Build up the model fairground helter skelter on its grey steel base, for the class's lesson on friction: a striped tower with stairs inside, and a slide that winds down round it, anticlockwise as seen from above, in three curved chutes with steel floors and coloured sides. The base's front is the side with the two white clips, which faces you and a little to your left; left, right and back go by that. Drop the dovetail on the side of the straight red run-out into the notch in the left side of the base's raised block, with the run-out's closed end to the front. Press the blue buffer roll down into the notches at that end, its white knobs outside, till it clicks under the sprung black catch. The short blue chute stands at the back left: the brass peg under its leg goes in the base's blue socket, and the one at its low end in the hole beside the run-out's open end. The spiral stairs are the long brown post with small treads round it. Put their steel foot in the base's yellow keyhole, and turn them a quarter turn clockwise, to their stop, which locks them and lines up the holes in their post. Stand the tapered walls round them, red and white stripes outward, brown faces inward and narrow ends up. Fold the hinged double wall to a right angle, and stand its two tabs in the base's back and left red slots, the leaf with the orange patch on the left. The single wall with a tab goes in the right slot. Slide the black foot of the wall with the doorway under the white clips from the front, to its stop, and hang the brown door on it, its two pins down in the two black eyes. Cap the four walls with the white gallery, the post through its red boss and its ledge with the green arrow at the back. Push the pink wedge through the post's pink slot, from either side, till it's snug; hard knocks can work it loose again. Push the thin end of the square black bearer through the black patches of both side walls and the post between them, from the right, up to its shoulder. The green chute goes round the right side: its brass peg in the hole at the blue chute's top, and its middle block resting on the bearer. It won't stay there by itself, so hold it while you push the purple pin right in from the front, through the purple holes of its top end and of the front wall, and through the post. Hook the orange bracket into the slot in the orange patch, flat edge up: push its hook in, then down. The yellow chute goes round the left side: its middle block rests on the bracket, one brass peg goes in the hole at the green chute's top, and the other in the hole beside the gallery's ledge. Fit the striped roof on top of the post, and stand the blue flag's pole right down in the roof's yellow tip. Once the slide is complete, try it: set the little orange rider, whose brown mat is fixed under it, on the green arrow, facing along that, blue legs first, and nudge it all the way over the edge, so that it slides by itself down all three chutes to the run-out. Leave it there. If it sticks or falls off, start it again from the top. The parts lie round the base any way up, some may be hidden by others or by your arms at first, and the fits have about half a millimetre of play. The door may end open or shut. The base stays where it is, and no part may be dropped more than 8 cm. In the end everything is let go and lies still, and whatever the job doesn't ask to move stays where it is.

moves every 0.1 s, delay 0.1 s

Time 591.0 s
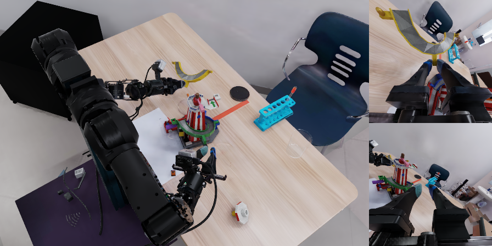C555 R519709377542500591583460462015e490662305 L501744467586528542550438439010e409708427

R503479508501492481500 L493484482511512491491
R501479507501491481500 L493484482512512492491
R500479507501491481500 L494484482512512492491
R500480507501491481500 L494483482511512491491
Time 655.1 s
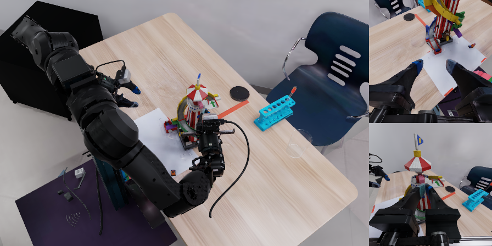C555 R516717416492500600600501508000e496687326 L461738441583555495494500400051e380672454

R500498504
R499498503
R499498503
R498497502
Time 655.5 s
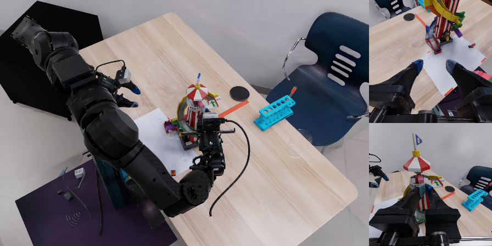C555 R516717417493501600600501507000e497687326 L461738441583555495494500400051e380672454

R498497502
R498497501
R498497501
R498498501
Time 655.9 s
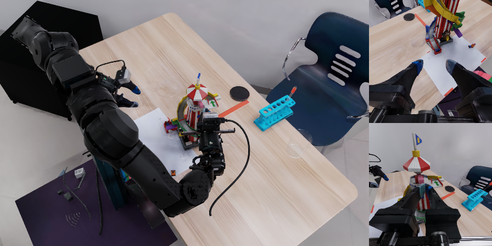C555 R516717417493501600600501507000e497687326 L461738441583555495494500400051e380672454

R498498501
R498499500
R498500500
R498500500
hold
hold
R498500499
hold
R500500500
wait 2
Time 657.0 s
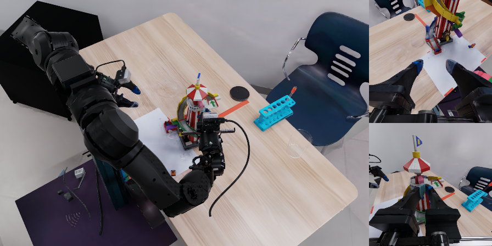C555 R516716417493500600600501507000e497687326 L461738441583555495494500400051e380672454

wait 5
R500500499
R499499499
hold
R499498499
R499498499
R498498499
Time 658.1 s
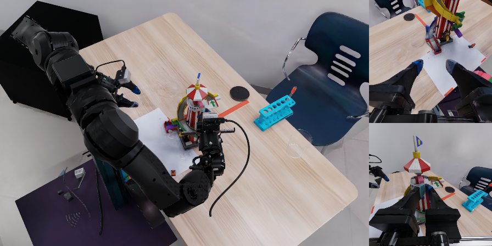C555 R516716417493500600600501507000e497687326 L461738441583555495494500400051e380672454

R498498499
R498498500
R499498500
R499498500
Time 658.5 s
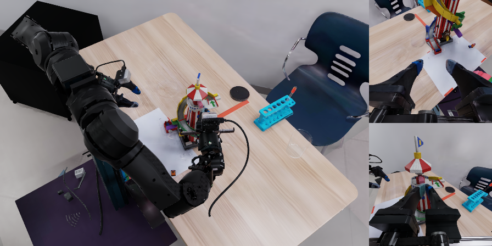C555 R515716417493500600600501507000e496687325 L461738441583555495494500400051e380672454

R499498499
R498497499
R499498500
R499498500
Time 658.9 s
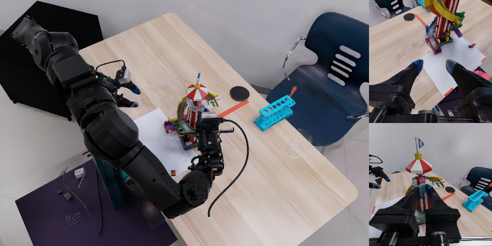C555 R515716417493500600600501507000e496686325 L461738441583555495494500400051e380672454

hold
hold
hold
hold
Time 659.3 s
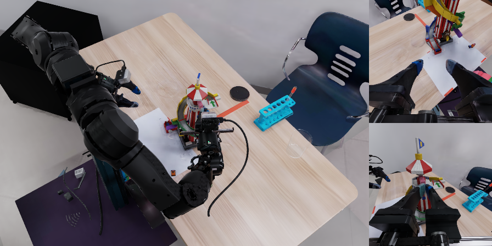C555 R515715417493500600600501507000e496686324 L461738441583555495494500400051e380672454

hold
R500500500
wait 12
R503501488
R507502477499500500500
R501514471490501499500
R494523473483501497500
R486526476481500498500
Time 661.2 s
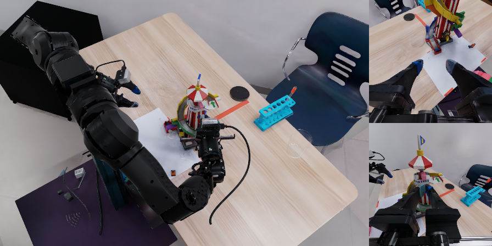C555 R514718409492507599600501508000e496683320 L461738441583555495494500400051e380672454

R484526477481500498500
R484527476481500498534
R484527476481500498534
R485527476481500498525
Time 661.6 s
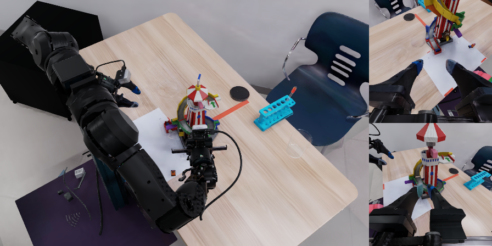C555 R508728401492532594600500508018e494677314 L461738441583555495494500400051e380672454

R484526476481500498506
R484526476481500498500
R484526476480500498500
R485526476480500498500
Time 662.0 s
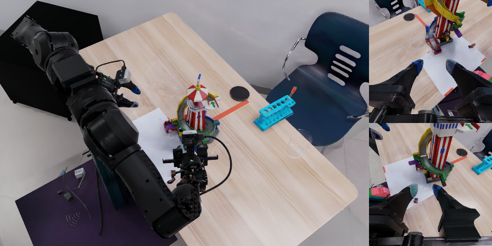C555 R502739393493556583600499508033e493674311 L461738441583555495494500400051e380672454

R485526476481500498500e493501495
R485526475481500498500e493503496
R487523478483501498500
R491514487489500499500
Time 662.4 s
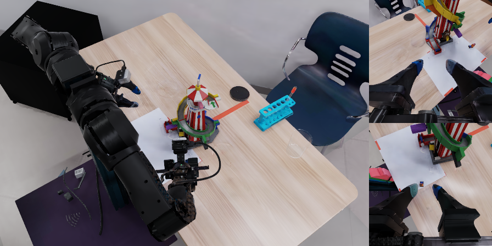C555 R495749383495576565600499509033e491674309 L461738441583555495494500400051e380672454

R492512490491500499500
R493513489491500498500
R493512490493500499500
R495511494495500500500
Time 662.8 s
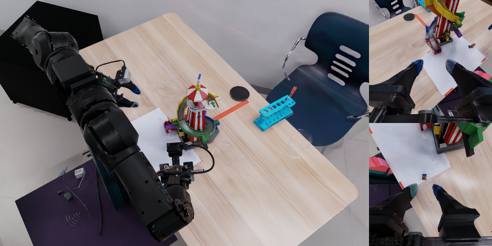C555 R492754380496584555600499509033e491675310 L461738441583555495494500400051e380672454

R498511496496500500500
R499511497496500499500
R501510495496501499500e495507500
R501508498e495508501
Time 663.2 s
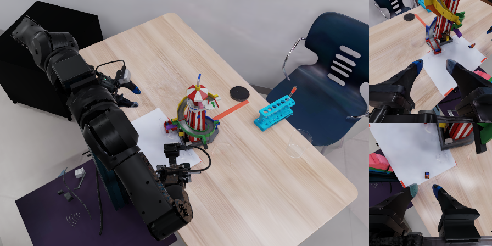C555 R490757380495585552599499510033e491677311 L461738441583555495494500400051e380672454

R503508500
R504509500
R504507499
R504504497
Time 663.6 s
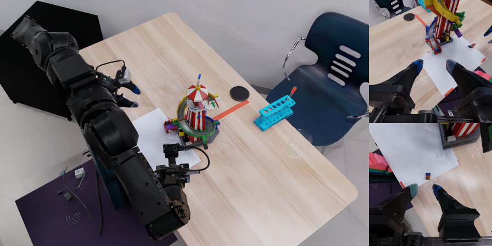C555 R489759381495586551600500510033e489680312 L461738441583555495494500400051e380672454

R503503497
R503502497
R503502497
R503502497
R502502497
R502501498
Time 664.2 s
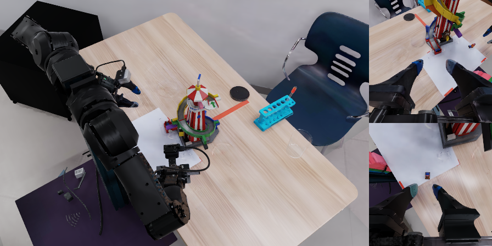C555 R490760380495586550600500509033e489681312 L461738441583555495494500400051e380672454

R502500499
R501500499
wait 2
R500507504
R500515508
R500517510
R499516509
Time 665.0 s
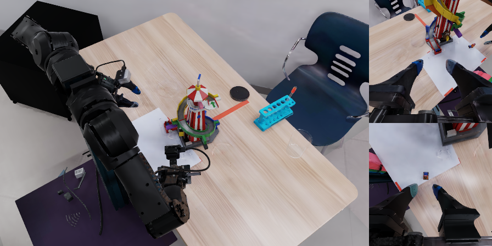C555 R491764381496587549600499509033e489684314 L461738441583555495494500400051e380672454

R500512508
R499509508
R499507506
R499506505
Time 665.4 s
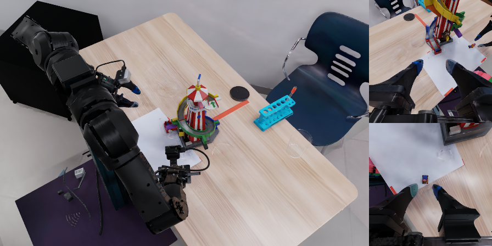C555 R491769384496587549600499509033e488688317 L461738441583555495494500400051e380672454

R499504504
R499503504
R499501503501500500466
R499500502501500500466
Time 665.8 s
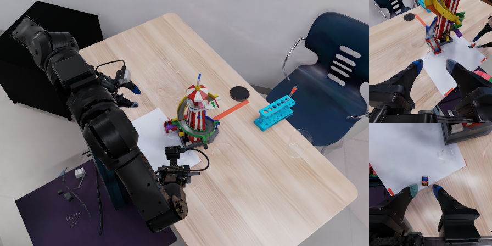C555 R491770385496587549600499509027e488689318 L461738441583555495494500400051e380672454

R499499502501500500480
R499499502501500500489
R499499502501500500489
R498500502500500500489
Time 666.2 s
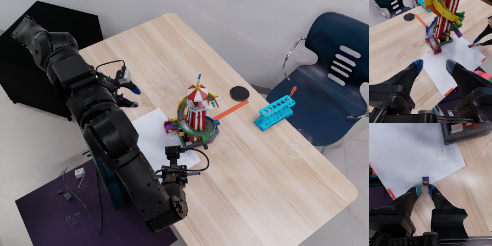C555 R491770385497587549600499508012e488689318 L461738441583555495494500400051e380672454

R500497501
R501494500
R502491500
R503490499
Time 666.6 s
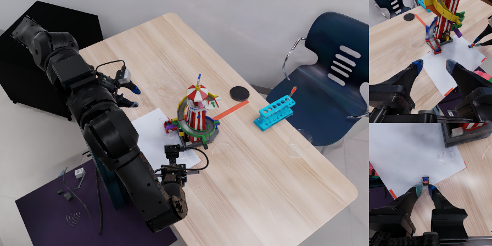C555 R490769385496587550600499509012e488689318 L461738441583555495494500400051e380672454

R503485499e498494492
R503481500e498492491
R502478500
R500478499
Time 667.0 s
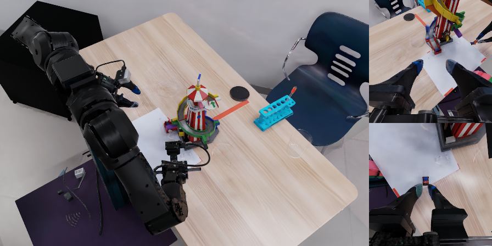C555 R491764386497587550600499509012e488687316 L461738441583555495494500400051e380672454

R501486499
R502495499
R501499499
R502499498
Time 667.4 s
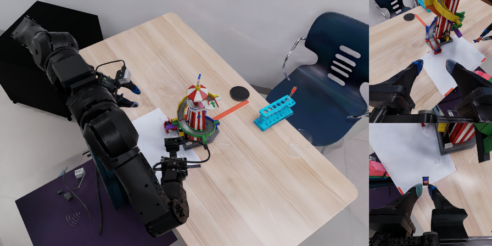C555 R491759386496587550600499509012e488684314 L461738441583555495494500400051e380672454

R502499498
R502500499
R501500499
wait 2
R509495506499499499490
R518491513498498500490
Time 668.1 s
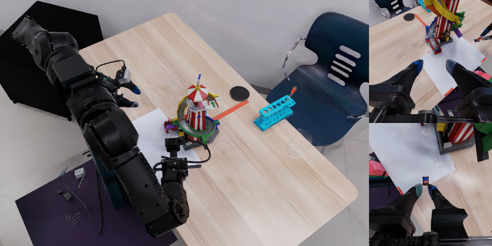C555 R491759385496587549600499509012e489684314 L461738441583555495494500400051e380672454

R534479519503496500490
R543472520506495501490
R547466512507496501490
R545461508508496501490
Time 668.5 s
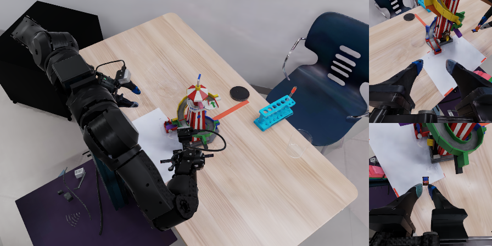C555 R501751391489585551599502516012e493683317 L461738441583555495494500400051e380672454

R537456511505496500490
R532452516502498499490
R525452525498498497490
R521455532495498496490
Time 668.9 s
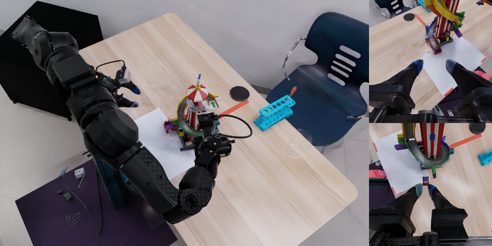C555 R515734395486583553598503520012e498679321 L461738441583555495494500400051e380672454

R516458542496496496490
R518463545495496494490
R514475537496497495490
R510484529499497497490e513489529
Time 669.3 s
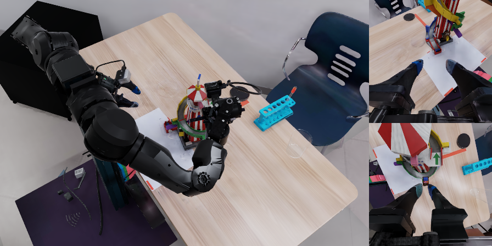C555 R521719410489588547597499526012e506678334 L461738441583555495494500400051e380672454

R508492518e509488519
R506497511
R502498513501499499490
R500501512
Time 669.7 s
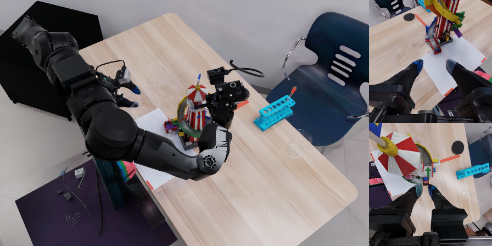C555 R524715417490588546596497527012e510675342 L461738441583555495494500400051e380672454

R500501512500498500490
R501501510
R501501506
R500503505e503493502
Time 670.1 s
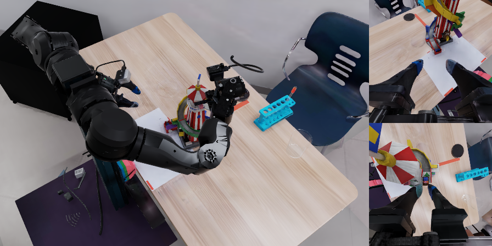C555 R524716420489588545596497529012e510675346 L461738441583555495494500400051e380672454

R499504506e503493503
R499505506
R499504505
R499502504
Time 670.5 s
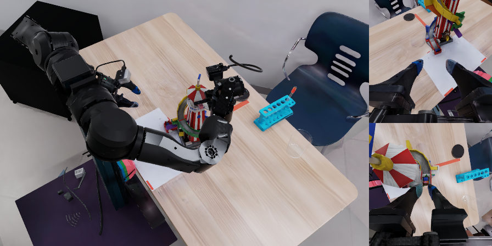C555 R524717422489588545596497529012e511674347 L461738441583555495494500400051e380672454

R501501502
hold
R499501502
hold
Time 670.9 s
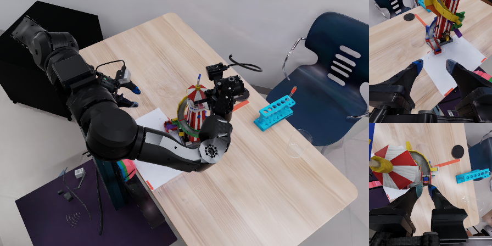C555 R524717422489588545596497529012e511674347 L461738441583555495494500400051e380672454

hold
hold
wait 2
R502502498501500500490
R503504497503499500490
